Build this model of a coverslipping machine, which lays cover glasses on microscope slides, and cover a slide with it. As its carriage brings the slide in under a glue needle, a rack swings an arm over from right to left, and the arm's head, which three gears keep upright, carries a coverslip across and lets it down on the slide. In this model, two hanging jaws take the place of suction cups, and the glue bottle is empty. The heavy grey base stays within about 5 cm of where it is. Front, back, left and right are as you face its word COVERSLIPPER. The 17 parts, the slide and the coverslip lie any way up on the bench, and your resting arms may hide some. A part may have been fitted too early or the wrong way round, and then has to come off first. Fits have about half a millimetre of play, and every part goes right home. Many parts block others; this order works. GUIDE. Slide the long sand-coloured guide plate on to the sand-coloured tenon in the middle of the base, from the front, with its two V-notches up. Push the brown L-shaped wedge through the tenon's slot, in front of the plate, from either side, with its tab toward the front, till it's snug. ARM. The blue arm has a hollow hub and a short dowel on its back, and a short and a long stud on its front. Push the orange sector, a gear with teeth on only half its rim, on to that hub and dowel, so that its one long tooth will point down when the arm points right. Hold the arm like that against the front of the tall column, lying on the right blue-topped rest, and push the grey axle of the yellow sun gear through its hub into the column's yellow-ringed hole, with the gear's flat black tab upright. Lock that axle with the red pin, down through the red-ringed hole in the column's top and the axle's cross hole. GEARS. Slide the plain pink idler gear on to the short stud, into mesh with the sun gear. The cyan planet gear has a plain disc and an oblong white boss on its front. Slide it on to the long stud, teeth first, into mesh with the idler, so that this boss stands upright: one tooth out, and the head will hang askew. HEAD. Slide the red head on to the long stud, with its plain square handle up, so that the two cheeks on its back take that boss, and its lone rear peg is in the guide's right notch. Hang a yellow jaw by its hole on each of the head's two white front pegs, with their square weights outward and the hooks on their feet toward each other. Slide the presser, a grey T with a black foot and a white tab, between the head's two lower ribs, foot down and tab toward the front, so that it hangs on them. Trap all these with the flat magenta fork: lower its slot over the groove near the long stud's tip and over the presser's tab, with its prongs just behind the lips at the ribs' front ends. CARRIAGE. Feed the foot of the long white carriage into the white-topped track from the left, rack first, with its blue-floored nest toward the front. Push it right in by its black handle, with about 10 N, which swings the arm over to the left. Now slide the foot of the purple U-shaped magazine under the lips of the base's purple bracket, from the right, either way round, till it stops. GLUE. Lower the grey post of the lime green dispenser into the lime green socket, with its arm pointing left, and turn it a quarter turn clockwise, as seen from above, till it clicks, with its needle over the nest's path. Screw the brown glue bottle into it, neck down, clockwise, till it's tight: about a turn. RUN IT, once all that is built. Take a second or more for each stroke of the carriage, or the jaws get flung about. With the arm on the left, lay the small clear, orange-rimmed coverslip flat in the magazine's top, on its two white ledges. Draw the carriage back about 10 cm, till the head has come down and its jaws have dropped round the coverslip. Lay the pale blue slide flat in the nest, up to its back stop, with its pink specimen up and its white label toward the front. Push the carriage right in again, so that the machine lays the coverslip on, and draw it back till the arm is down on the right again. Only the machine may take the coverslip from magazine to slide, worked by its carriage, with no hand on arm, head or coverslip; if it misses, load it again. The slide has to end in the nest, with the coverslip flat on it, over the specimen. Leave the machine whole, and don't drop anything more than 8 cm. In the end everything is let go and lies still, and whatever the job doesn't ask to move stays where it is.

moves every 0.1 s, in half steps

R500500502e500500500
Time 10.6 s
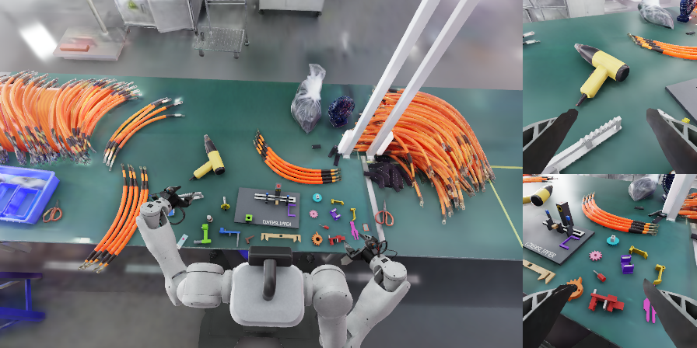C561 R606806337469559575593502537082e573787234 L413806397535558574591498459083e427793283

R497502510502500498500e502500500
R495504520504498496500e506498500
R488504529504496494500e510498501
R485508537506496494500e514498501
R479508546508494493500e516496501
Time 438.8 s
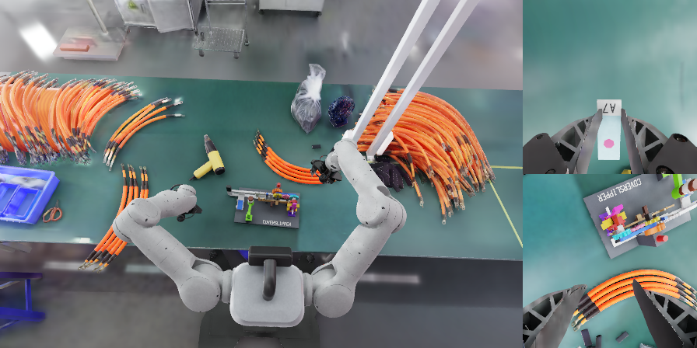C561 R570784399480598508416479550058e591688321 L416829380485597519405480526025e409703322

L629512565502486494490e545536565
L643516544497486490490e546542561
L650522520491488489490e544548555
L652522501487488487490e544550549
L645522486485488485490e539550541
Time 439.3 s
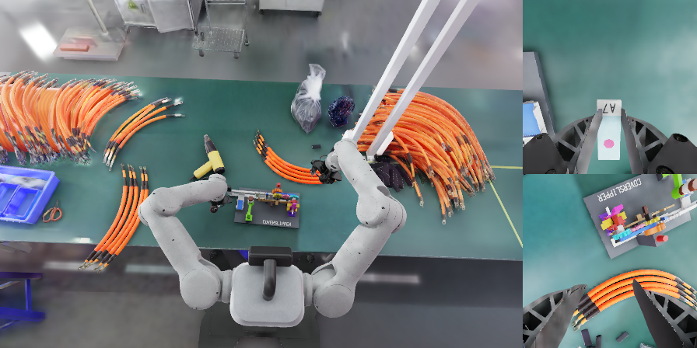C561 R570784399480598508416479550058e591688321 L452832388492599512401490512025e419713335

L631518475483492485490e534546532
L608514470483494487490e528540524
L581508476487496489490e521530517
L547506485491498493490e511518509
L516504493e504508504
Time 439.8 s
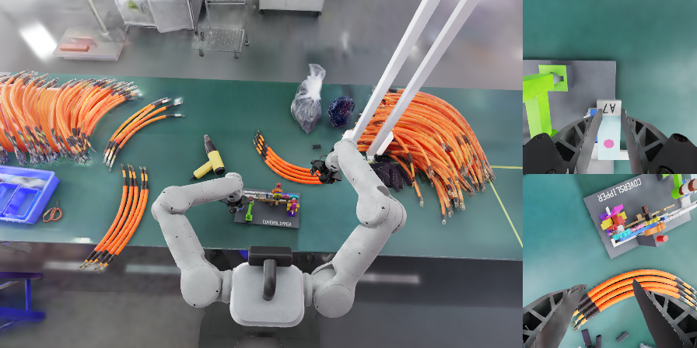C561 R570784399480598508416479550058e591688321 L473834383501600501400501508025e425720340

L502502498
hold
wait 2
L504506500
L508510499
L510512497
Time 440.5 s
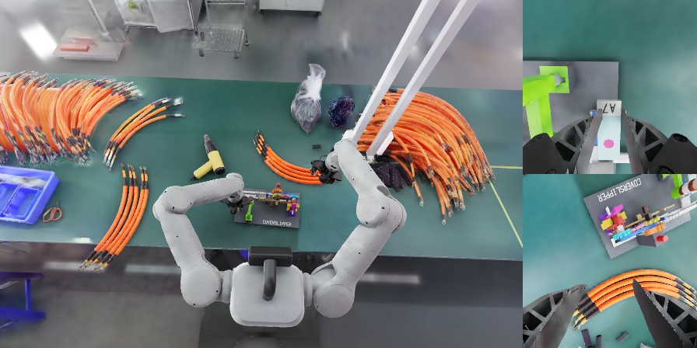C561 R570784399480598508416479550058e591688321 L474835382501600500400501508025e426721341

L510510497
L510508499
L510508499
L508508499
L506504500
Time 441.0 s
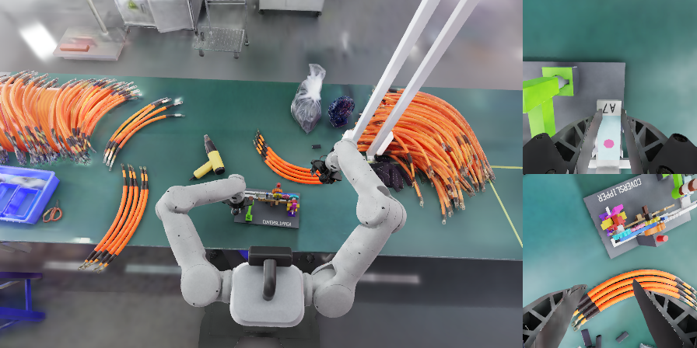C561 R570784399480598508416479550058e591688321 L476837382501600500400501509025e428722342

hold
hold
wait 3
L500506500
L500510500
L500512500
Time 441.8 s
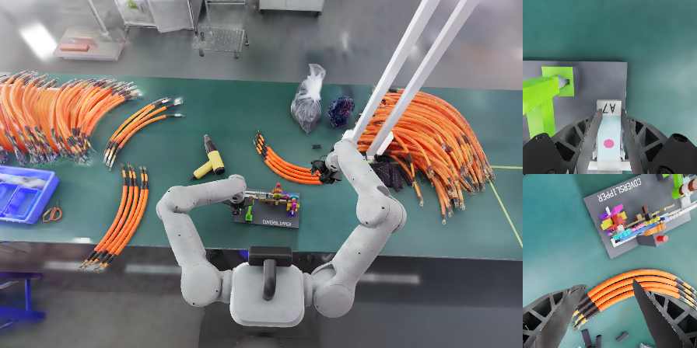C561 R570784399480598508416479550058e591688321 L476838382501600500400501508025e428723342

L500510500
L500510500
L498508500
L498508500
L498508500
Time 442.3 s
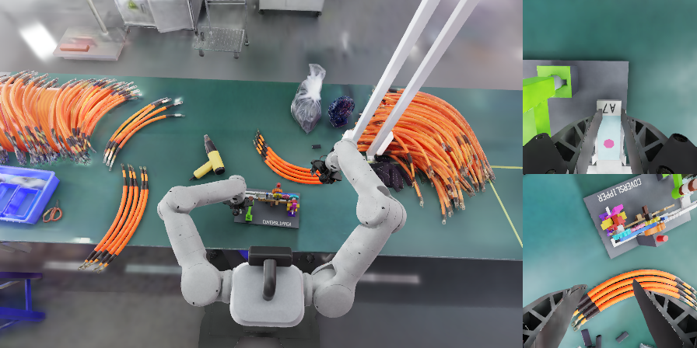C561 R570784399480598508416479550058e591688321 L476840382501600500400501508025e429724342

L500508498
L500504498
L500500500
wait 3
L498502502
L498502504
hold
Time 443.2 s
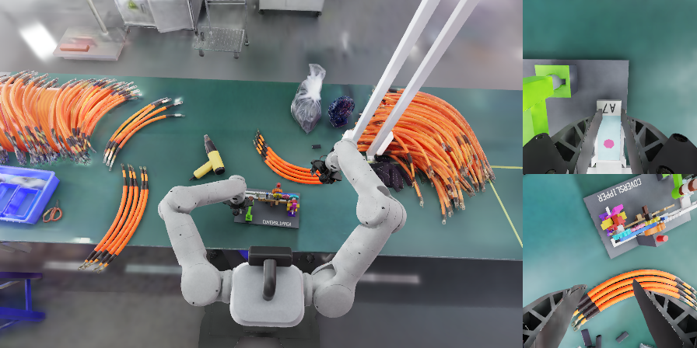C561 R570784399480598508416479550058e591688321 L476840383501600500400501509025e429725343

hold
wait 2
L500502502502500500523
L500502502502500500523
L498502500502500500518
hold
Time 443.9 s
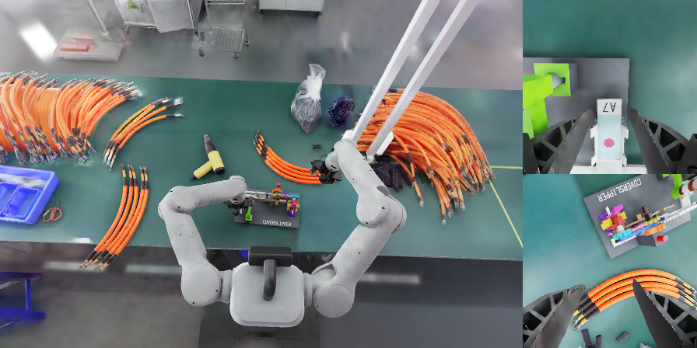C561 R570784399480598508416479550058e591688321 L476841383501600501400501509046e429725343

hold
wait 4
L500484500
L500468500
L500458502
L502456502
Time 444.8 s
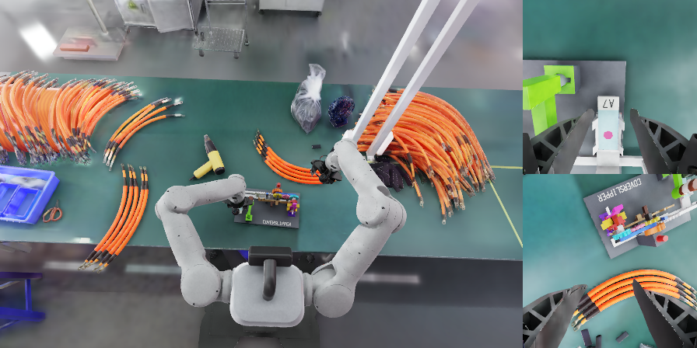C561 R570784399480598508416479550058e591688321 L476835382501600501400501508046e427721342

L502460502500500500505
L500462504500500500505
L500464504500500500506
L500464502
L502464502500500500506
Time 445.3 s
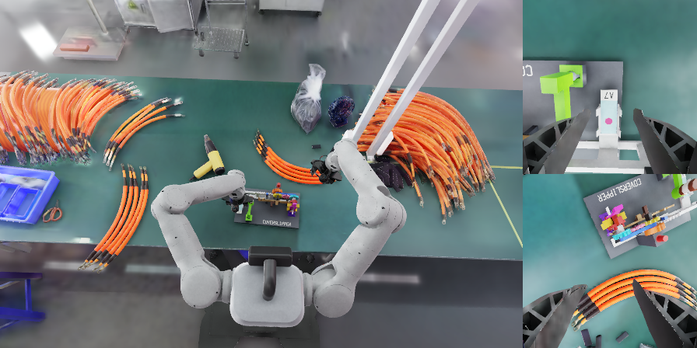C561 R570784399480598508416479550058e591688321 L476826382501600500400500508055e426717340

L502464502502500500505
L500478502
L500490502
hold
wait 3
L484492533508500499500e494496496
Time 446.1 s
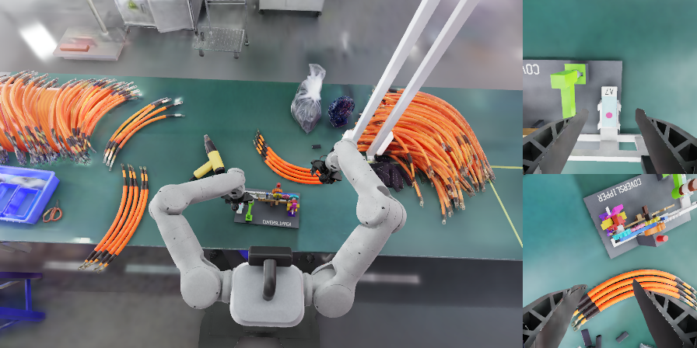C561 R570784399480598508416479550058e591688321 L476823384501600502400501509058e424714339

L449472600530500496500e479484483
L414450644544502495500e466476474
L418452616534500500500e470480476
L457474549514498501500e487490489
L491494509
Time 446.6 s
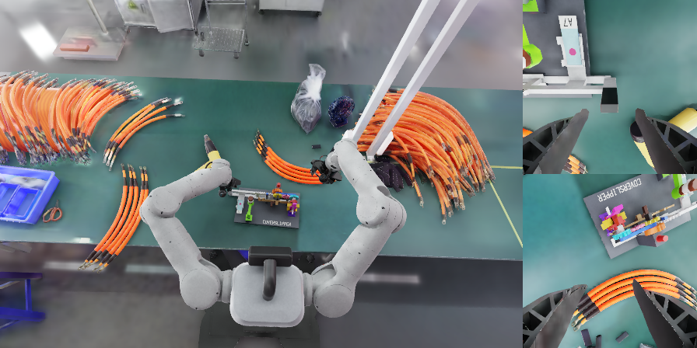C561 R570784399480598508416479550058e591688321 L462815406503597526400500510058e419711335

hold
hold
hold
L500518506500502500486
L501532510500502500486
L501536508498502500492
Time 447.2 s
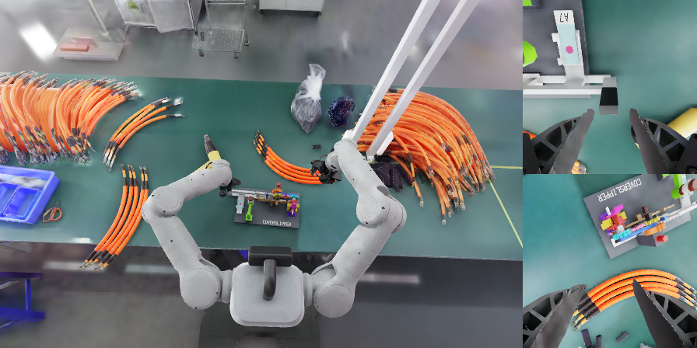C561 R570784399480598508416479550058e591688321 L462818408504596526401501511045e421712336

L502530506498500500490
L500526504498500502491
L502522502
L502516502
L500514502
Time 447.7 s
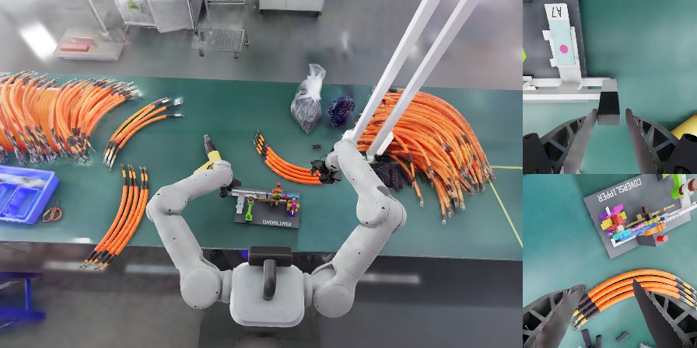C561 R570784399480598508416479550058e591688321 L463823409503597525401500511037e423715338

L500514502
L500514502
L502512502
L500510502
L500506500
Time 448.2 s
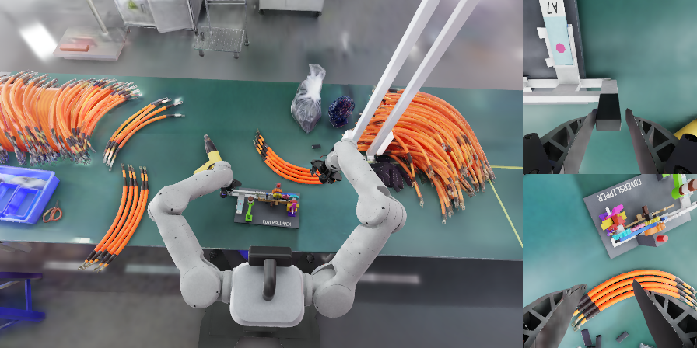C561 R570784399480598508416479550058e591688321 L463825409503597525401500511037e424717339

L500504500
L500502500500500500464
L500502500500500500464
L500502500500500500477
L500502500500500500477
L500502500500500500477
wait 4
L508502497502500500514
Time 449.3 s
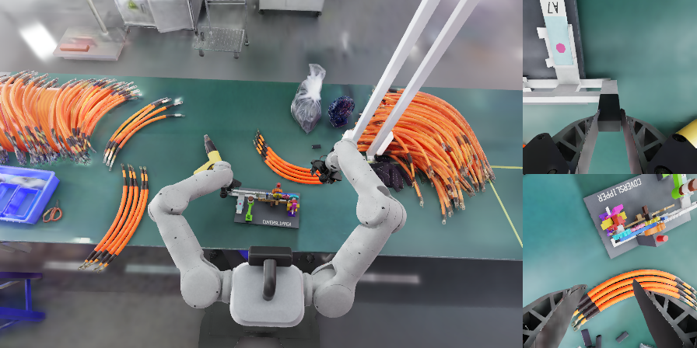C561 R570784399480598508416479550058e591688321 L463825409503597526401500511025e424717339

L516502495
L514502493500500500496
L514498497500500500488
L518498499500500500494
L524500496
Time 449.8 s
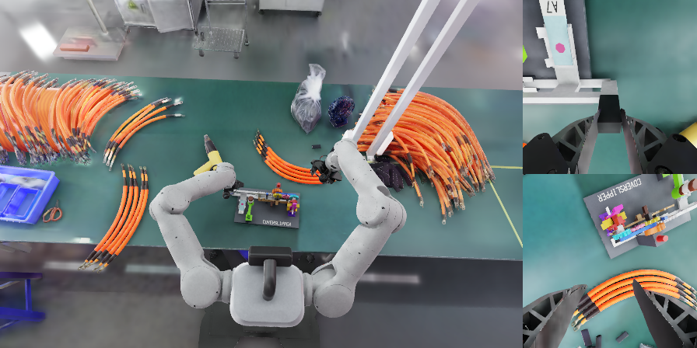C561 R570784399480598508416479550058e591688321 L466826409502596526401500510024e425717340

L524500496
L522500496
L520500497
L522500494
L526500494
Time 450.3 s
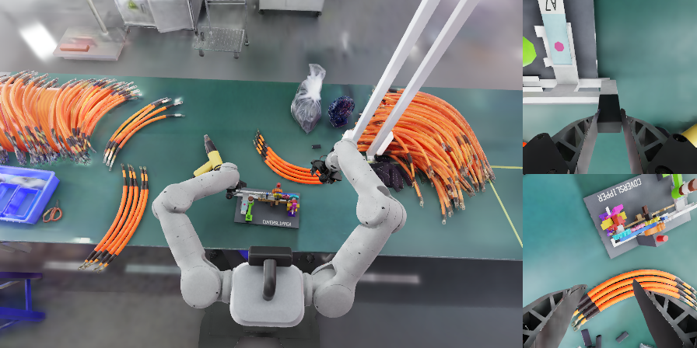C561 R570784399480598508416479550058e591688321 L469826409501596527400499510025e427717341

L532500494
L532500494
L534500492
L537500491
L535500492
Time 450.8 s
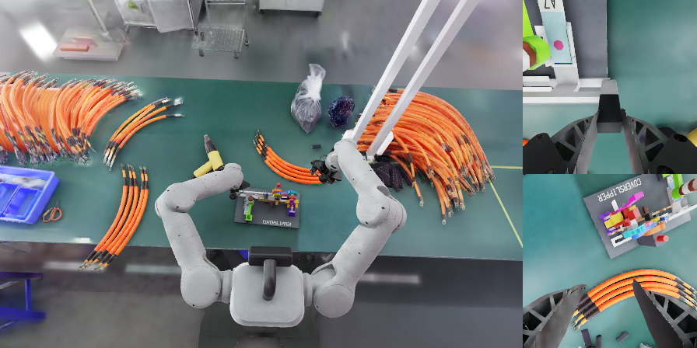C561 R570784399480598508416479550058e591688321 L473826408501596527400499510025e429717342

L532500494
L528498494
L526498496
L524500496
L524500496
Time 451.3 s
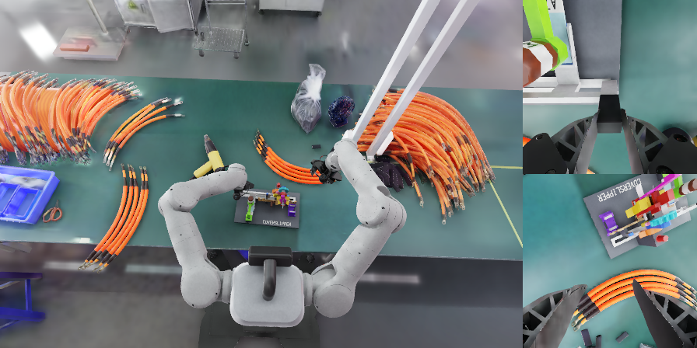C561 R570784399480598508416479550058e591688321 L478826407502596526401499510025e432717343

L524500496
L524498496
L522498496
L520500499
L518500499
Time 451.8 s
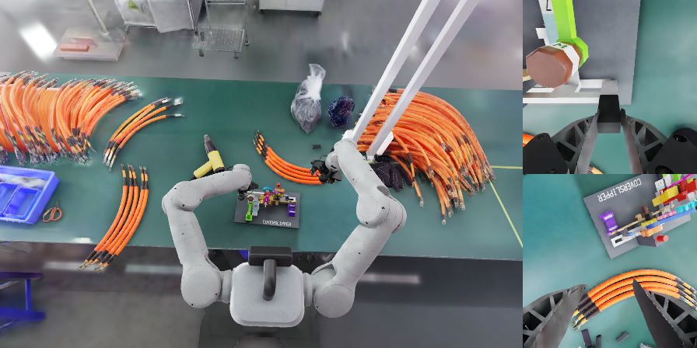C561 R570784399480598508416479550058e591688321 L484825407503596526401500511025e434718344

L516500499
L516500499
L516500499
L514500499
L512500499
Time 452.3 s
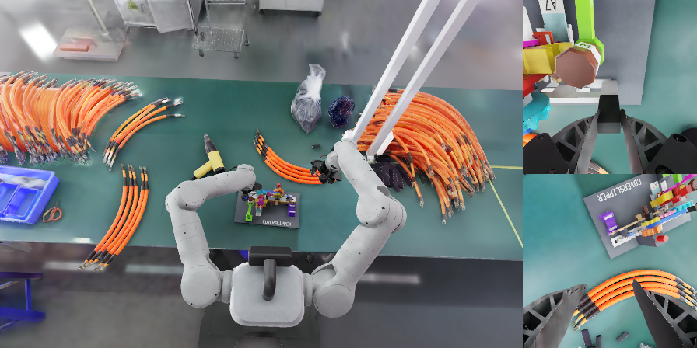C561 R570784399480598508416479550058e591688321 L488825406503597526401500511025e437718345

L510500499
L510500499
L508500499
L512500499
L510498499
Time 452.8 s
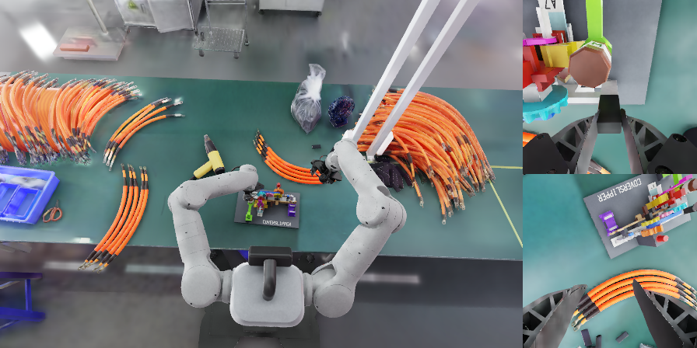C561 R570784399480598508416479550058e591688321 L490826406502596526401499510025e439718346

L508498497
L508498497
L506498498
L506498498
L508498499
L506500500
L506500498
L506500498
L506500498
R500508496500500496500e500500500 L506500498
R495530488499496488500e496504506 L506500498
R486560475496488478500e491510515 L506500498
